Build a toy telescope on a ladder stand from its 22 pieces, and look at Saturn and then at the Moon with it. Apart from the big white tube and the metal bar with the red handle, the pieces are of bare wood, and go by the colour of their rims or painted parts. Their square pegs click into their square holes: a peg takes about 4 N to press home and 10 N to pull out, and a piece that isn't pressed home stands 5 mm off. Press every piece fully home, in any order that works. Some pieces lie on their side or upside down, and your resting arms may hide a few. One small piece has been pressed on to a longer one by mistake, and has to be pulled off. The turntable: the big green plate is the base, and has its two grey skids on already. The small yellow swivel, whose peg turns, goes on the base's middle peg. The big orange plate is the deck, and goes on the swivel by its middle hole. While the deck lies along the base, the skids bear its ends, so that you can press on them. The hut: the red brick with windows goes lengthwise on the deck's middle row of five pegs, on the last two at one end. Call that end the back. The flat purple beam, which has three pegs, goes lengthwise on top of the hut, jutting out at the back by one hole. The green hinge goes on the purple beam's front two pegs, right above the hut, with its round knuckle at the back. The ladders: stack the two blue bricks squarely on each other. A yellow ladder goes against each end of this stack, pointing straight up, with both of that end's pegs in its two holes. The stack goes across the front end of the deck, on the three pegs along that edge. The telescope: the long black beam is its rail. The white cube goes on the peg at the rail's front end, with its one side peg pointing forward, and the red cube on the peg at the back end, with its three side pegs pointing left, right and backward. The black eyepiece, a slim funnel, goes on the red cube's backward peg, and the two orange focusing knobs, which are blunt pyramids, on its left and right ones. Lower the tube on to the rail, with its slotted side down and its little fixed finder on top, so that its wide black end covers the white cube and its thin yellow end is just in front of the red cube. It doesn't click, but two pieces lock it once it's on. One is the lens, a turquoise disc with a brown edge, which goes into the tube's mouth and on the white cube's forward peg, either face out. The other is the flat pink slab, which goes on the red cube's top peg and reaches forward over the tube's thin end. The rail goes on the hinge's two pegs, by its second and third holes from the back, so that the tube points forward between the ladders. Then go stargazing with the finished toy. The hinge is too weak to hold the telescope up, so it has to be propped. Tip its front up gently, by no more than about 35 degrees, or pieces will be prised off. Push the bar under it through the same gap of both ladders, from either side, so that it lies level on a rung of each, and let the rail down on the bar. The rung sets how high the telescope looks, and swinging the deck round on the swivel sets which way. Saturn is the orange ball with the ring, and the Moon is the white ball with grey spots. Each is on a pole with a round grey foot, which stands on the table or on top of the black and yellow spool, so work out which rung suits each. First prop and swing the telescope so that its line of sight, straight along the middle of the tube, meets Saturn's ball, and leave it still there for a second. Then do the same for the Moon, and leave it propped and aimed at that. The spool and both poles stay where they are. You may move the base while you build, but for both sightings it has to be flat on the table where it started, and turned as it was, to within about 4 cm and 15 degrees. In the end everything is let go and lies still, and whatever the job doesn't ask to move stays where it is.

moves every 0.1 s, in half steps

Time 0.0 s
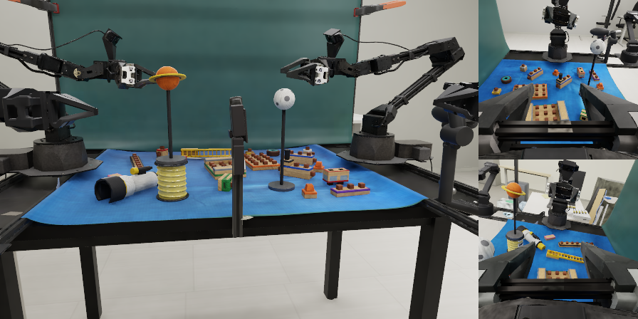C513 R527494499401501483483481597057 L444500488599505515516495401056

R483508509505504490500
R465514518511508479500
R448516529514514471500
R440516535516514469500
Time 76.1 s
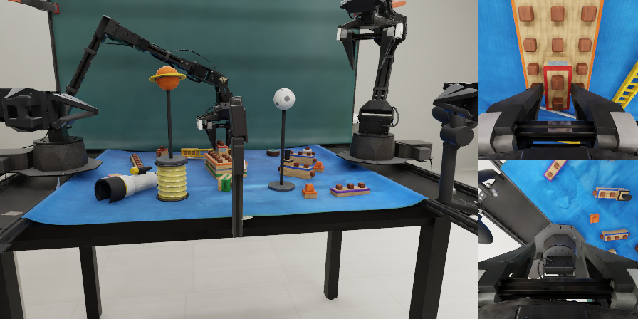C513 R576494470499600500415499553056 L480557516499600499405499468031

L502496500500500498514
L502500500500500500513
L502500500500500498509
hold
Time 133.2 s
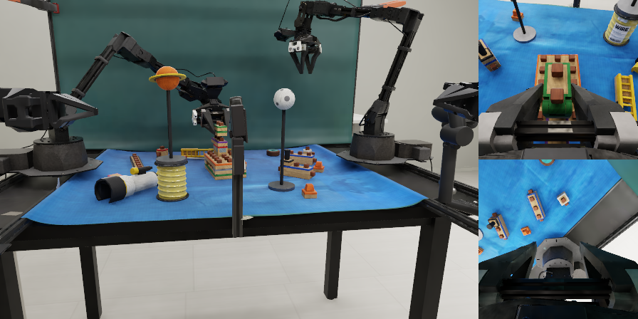C513 R554494556502600500566498575053 L480541512527548416405501470031

L500516500
L500516500
L500516500
L500514500
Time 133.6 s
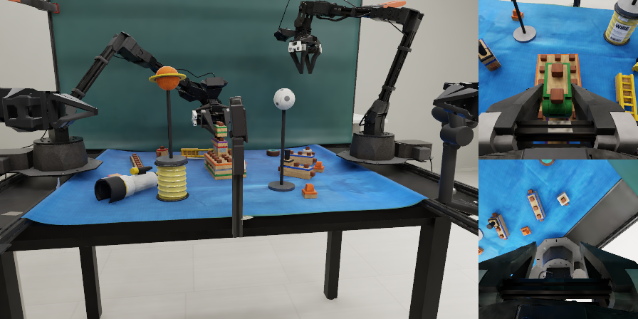C513 R554494556502600500566498575053 L480542512527548417405501470031

L500516502
L500514500
L500516500
L500514500
L500514500
L500508500
L500504500
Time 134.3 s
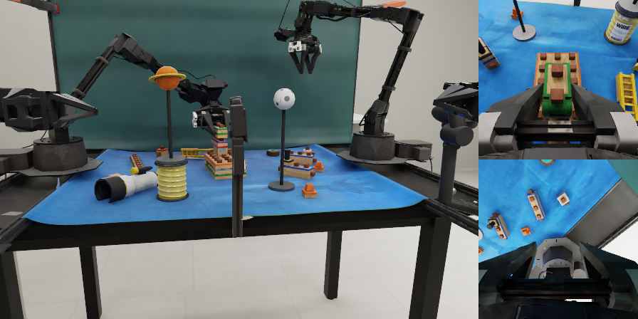C513 R554494556502600500566498575053 L480543512527547416405500469031

hold
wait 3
L500504500
L500508500
L500510500
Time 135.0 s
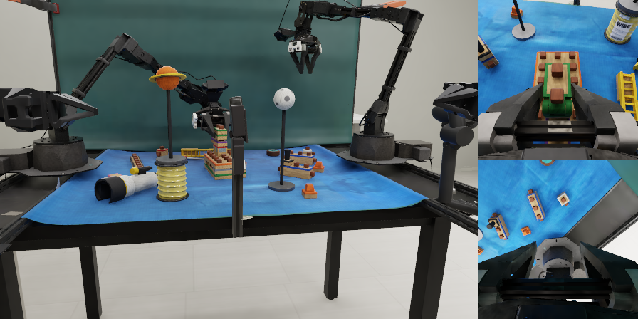C513 R554494556502600500566498575053 L480544512527547416405500469031

L500512500
L500514500
L500516500
L500518500
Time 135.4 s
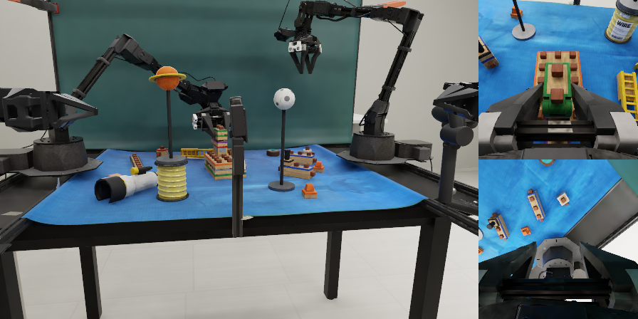C513 R554494556502600500566498575053 L480545512527547416405501470031

L500522500
L498520500
L498518498
L500516498
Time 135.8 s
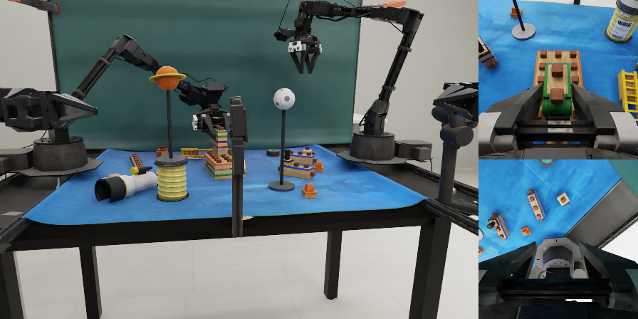C513 R554494556502600500566498575053 L480545512527547416405501470031

L500516498
L498516500
L498514500
L498504500
L500494498
L500496498
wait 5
L498496500
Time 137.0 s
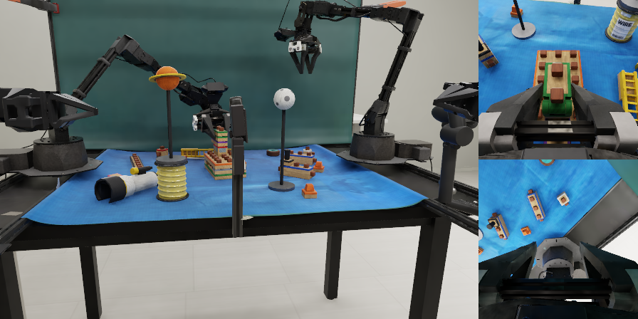C513 R554494556502600500566498575053 L480546512527547416405500469031

L498496500
hold
hold
hold
hold
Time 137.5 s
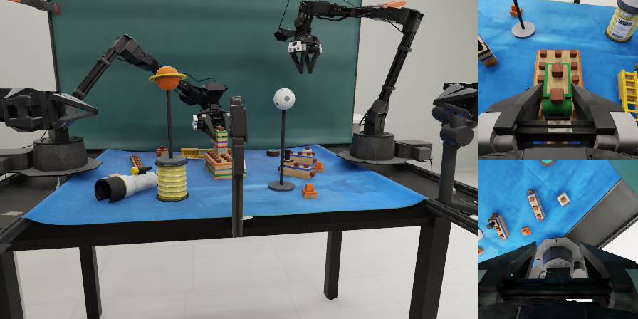C513 R554494556502600500566498575053 L480546512527547416405500469031

L500498500500500498514
L500498500500500500513
L500496500500500498509
L502494500
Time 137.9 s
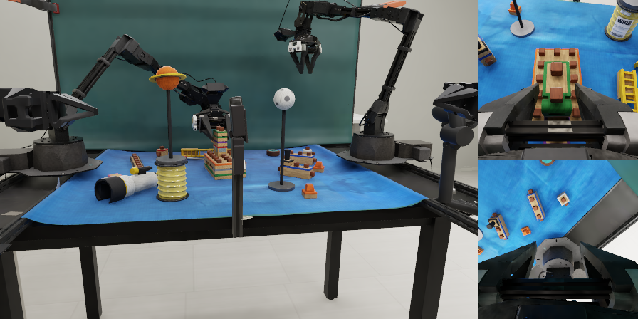C513 R554494556502600500566498575053 L480546512526548416405500470042

L502494498
L502496498
R498520504500494500500 L497488518
R495540510498488500500 L490480535
R495562516500482500500 L487470551502498502500
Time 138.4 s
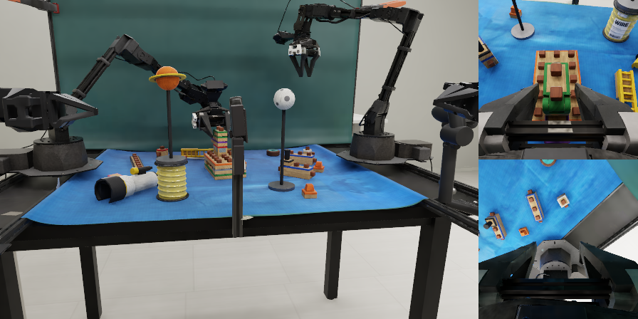C513 R553498557502600500562498578053 L479543514526547416405500470042

R495574516500478500500 L485470559504496506500
R495564512498482500500 L487478547504496506500
R499568512500482500500 L490482539505494514514
R503576510500480500500 L488482537509490521514
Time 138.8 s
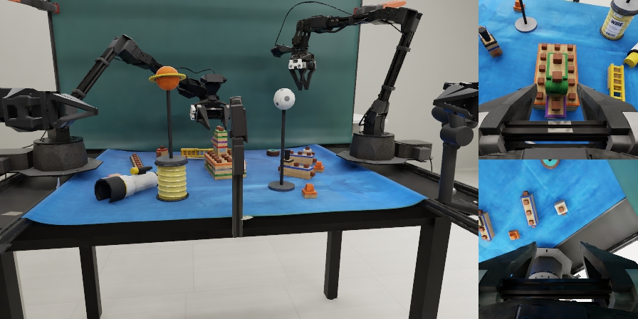C513 R553510559502600500551499586053 L477539521526551418406494467051

R503574510500480500500 L488480535511490523508
R506578506498478500500 L488478529513488521500
R510582505498478500500 L493476524515484521500
R510578503498480500500 L493478518513484519500
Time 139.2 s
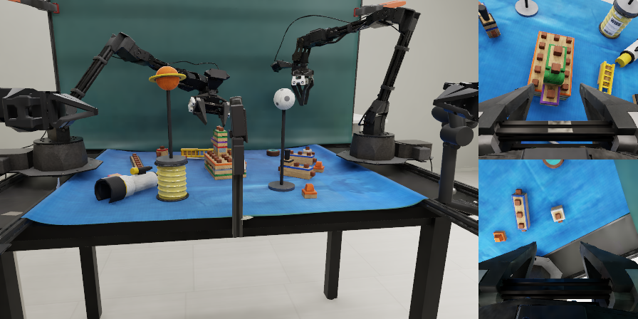C513 R554524560502600500538499592053 L475536525524559423410483459055

R514576499500480500500 L495482512513484519500
R516578495500478500500 L494486504515482519500
R514574495500480500500 L494488500513482519500
R518576493500484500500 L494490494513482517500
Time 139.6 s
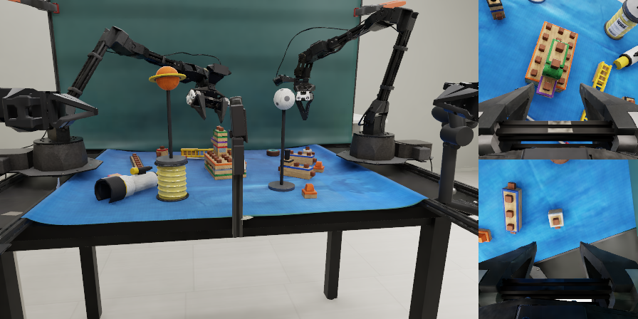C513 R556537560501600501526499597053 L473533526525568431419476447055

R521580491500484500500 L495494486513482519500
R519574489500484500500 L495494484513482517500
R516576493500490500500 L493492482515480517500
R514580493498492498500 L489492481519476519500
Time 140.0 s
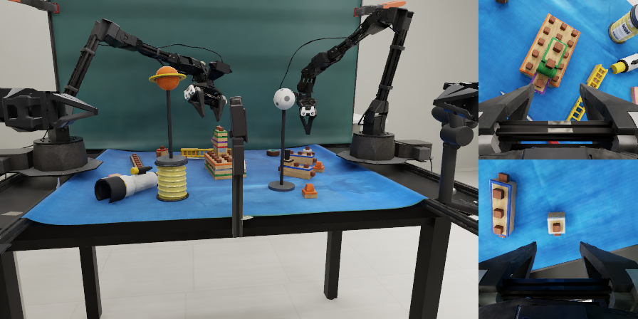C513 R559550558501600501517499598053 L472531524525576439430471435055

R510558495 L493496486513482515500
R506530496 L489498483515480513500
R504512498 L483500479517474517500
R504506498 L479498477521468515500
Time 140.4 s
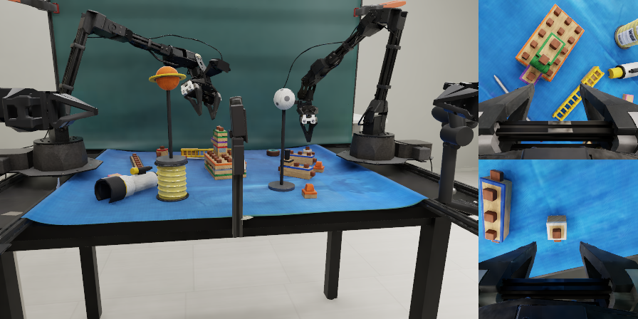C513 R559555558501600500516499599053 L469530521526583451444472422055

R504506498 L477498473521468515500
R504504498 L473502472521466511500
R504504498 L471506472521466511500
L470508468524466507500
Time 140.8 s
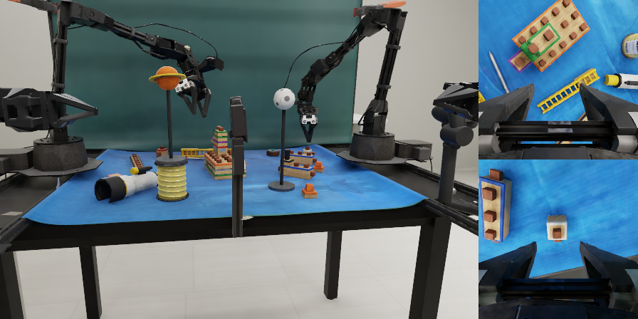C513 R559555558502600500516500599053 L463528516529590468465479409055

L468512468524466505500
L468514462522464503500
L468518462522464501500
L469522454520466495500
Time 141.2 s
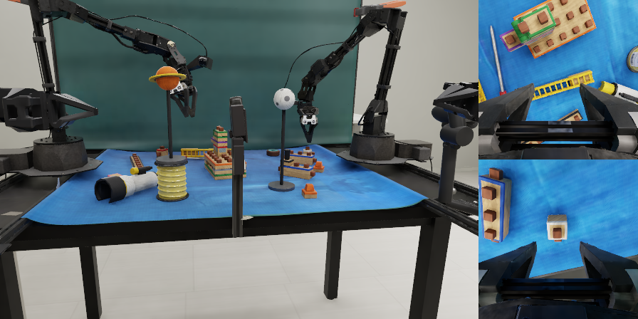C513 R560556558502600500516500599053 L457529508533593487489490401055

L471524450521468491500
L475526447515472489500
L483526447511478487500
L486526457509484488500
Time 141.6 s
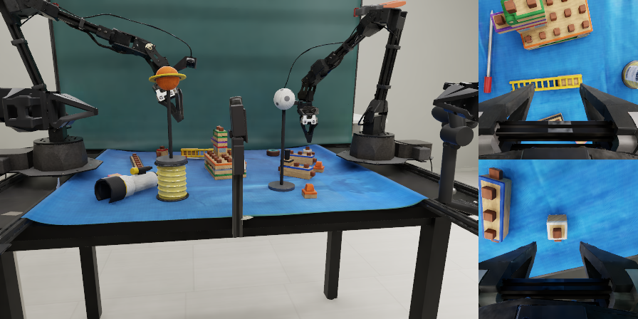C513 R560556558502600500516500599053 L452531498542591501508497400055

L492524467507490490500
L496522472504496494500
L499520476502498496500
L501520482502498496500
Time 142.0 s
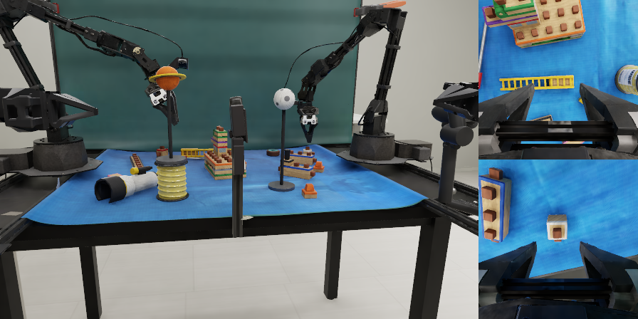C513 R560556558502600500516500599053 L450532493548588504512498401055

L503520486
L503518486502498498500
L503518486502498498500
L503518486
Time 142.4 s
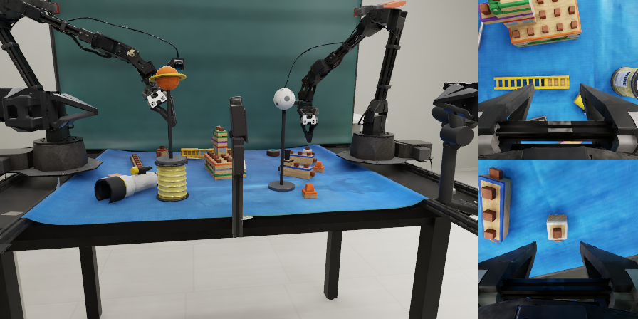C513 R560556558502600500516500599053 L449533490550586505514497401055

L505518490502500500500
L504518494
L504516500
L506514502
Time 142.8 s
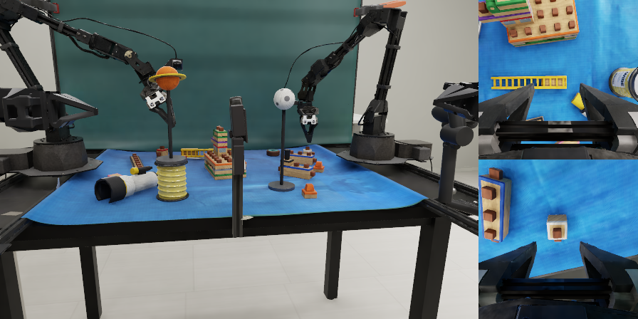C513 R560556558502600500516500599053 L449533489551586505515497401055

L506516502
L508514500
L504516500
L504510500
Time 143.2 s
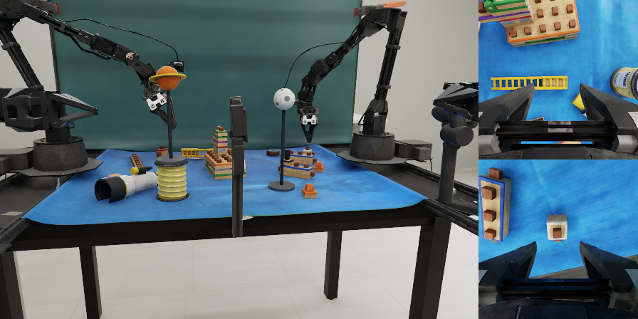C513 R560556558502600500516500599053 L449534489550586506515498401055

L502504502
hold
hold
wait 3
R498522498502498502500
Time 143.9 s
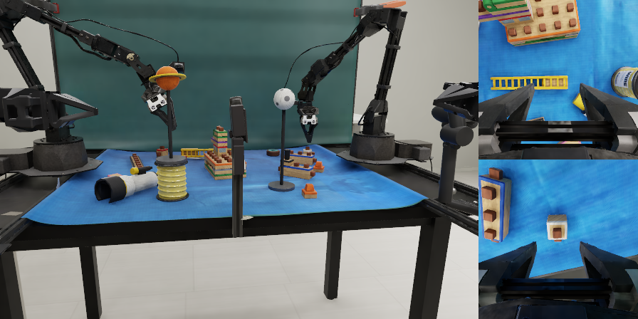C513 R560556558502600500516499599053 L449535489550586506515498401055

R496540498504496502500
R498538498
R498534496
R498532496
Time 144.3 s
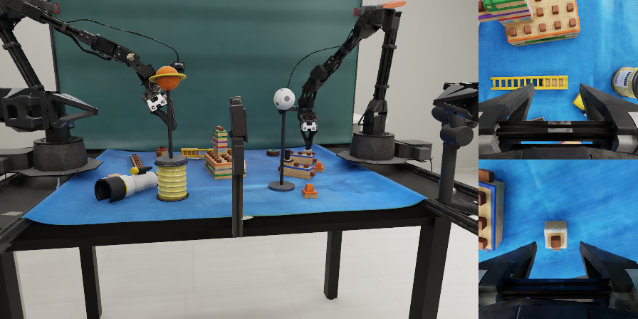C513 R560562558501600502516498599053 L449535489550586506515498401055

R500532496
R498522496
R498518494
R498518496
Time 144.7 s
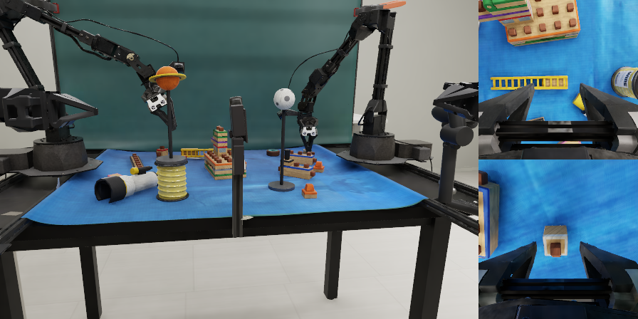C513 R560566558501600502515498599053 L449535489550586506515498401055

R498518496
R500520496
R500520496
R498512496
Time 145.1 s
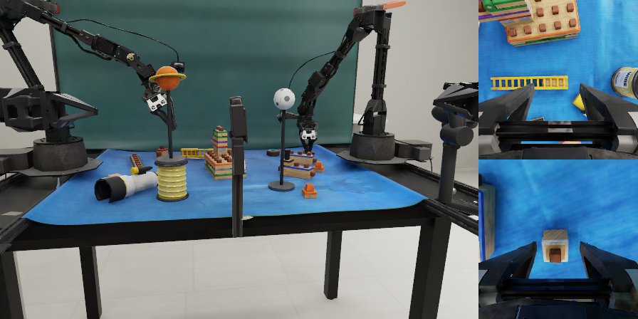C513 R559569558501600502515498599053 L449535489550586506515498401055

R500506494
R500504496
R498502496
R498502496
R500502496
hold
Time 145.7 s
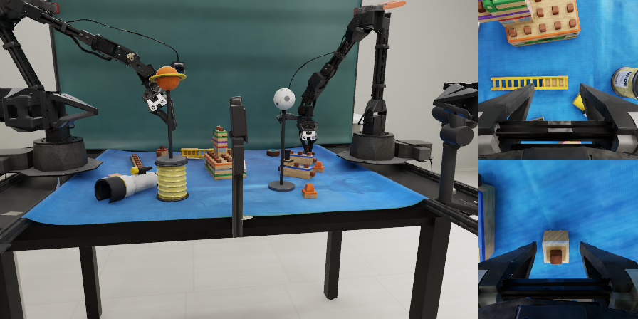C513 R560569558501600502515498599053 L449535489550586506514498401055

hold
hold
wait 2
R498500500500500500466
R500500500500498500466
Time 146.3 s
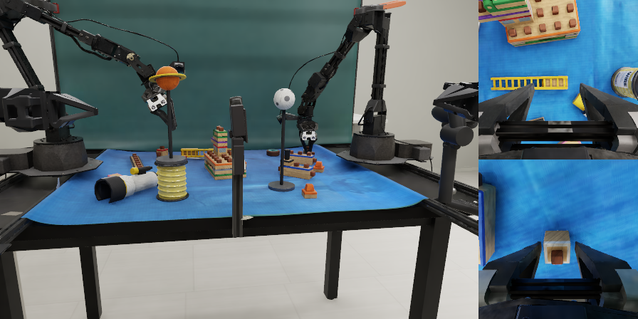C513 R559569558501600502515498599036 L449535489550586506515498401055

R500500500500500500479
R500500500500500500490
R498500500500500500490
R500500500500500500490
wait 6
R500482500
R500464498
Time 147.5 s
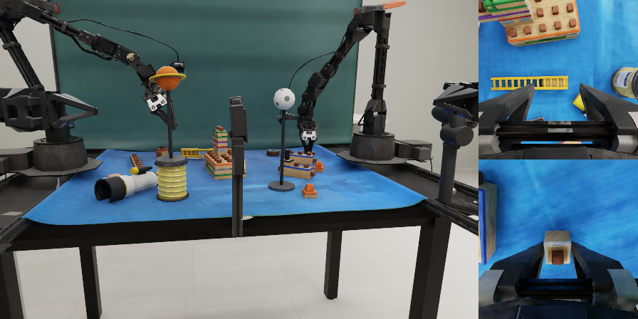C513 R560568557502600501515499599031 L449535489550586506515498401055

R478442501500504502490
R458430506502508502490
R432440502502512504490
R418454497504514504490
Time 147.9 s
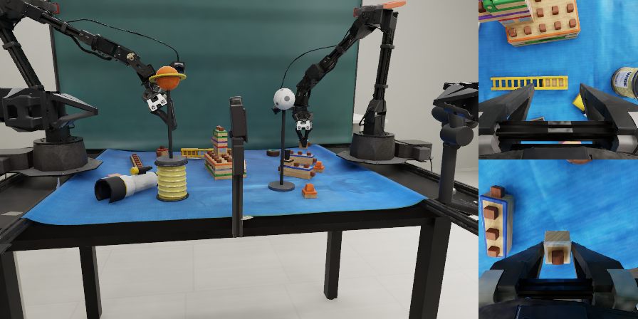C513 R554559556502600501521499598031 L449535489550586506515498401055

R412464495504514504490
R412472489502512502490
R413478485502512502490
R413480483502512502490
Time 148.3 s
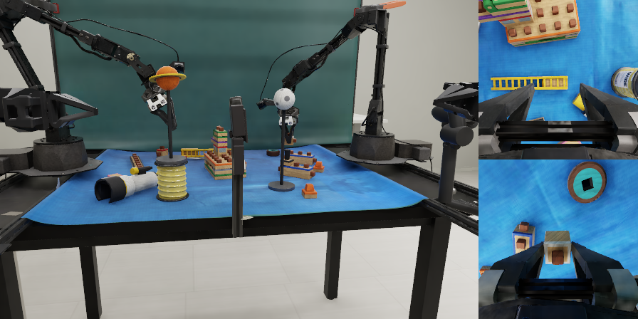C513 R539556554502600501530498595031 L449535489550586506515498401055

R413484477502510502490
R416490469502508502490
R416492467502508504490
R416498463502504504490
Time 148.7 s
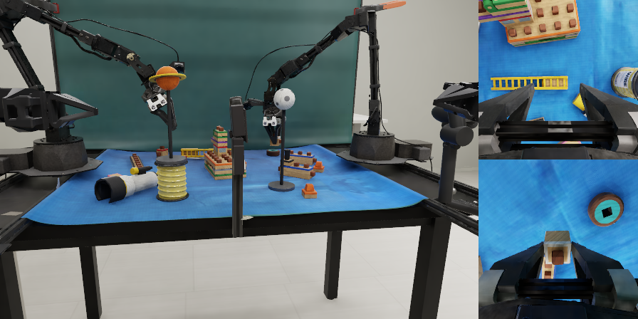C513 R526556548503600501535498593031 L449535489550586506515498401055

R420506459
R422508456502502504490
R428514456
R438518458
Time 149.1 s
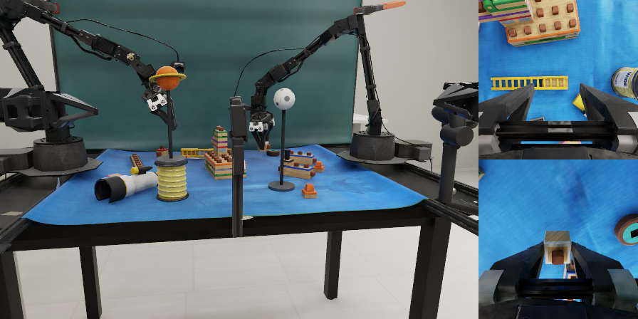C513 R515560540504600501537498593031 L449535489550586506515498401055

R446516465500502506490
R454510471
R465502482
R474504493
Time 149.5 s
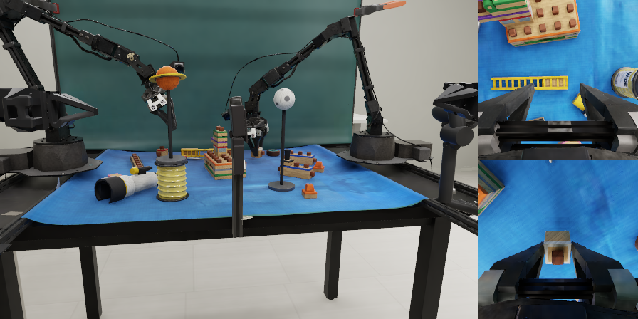C513 R510564535504600501537498593031 L449535489550586506515498401055

R480508499
R482508501
R484506501
R486506499
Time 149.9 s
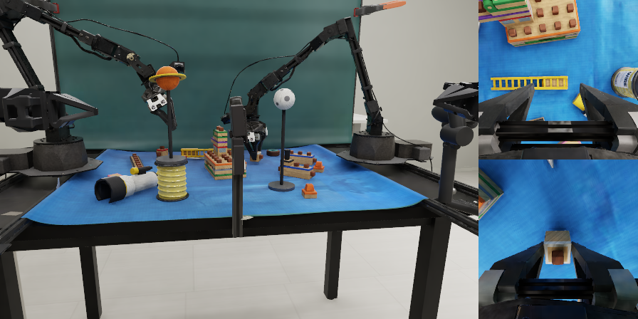C513 R509568535503600501537498593031 L449535489550586506515498401055

R488504497
R490506499
R490504497
R492498500
